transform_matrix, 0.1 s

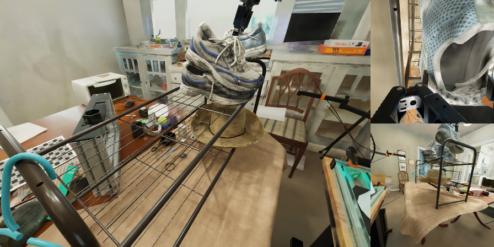R 571 -200 501, 22 5 -97, -1 100 5, 69. Camera 379 518 532, 45 -73 -52, -85 -52 -2
matrix: -0.974 -0.013 0.225 0.571 -0.002 0.999 0.051 -0.200 -0.225 0.049 -0.973 0.501; gripper: 0.069

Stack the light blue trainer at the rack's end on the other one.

matrix: -0.995 -0.016 0.102 0.606 -0.014 1.000 0.021 -0.174 -0.102 0.019 -0.995 0.531; gripper: 0.029
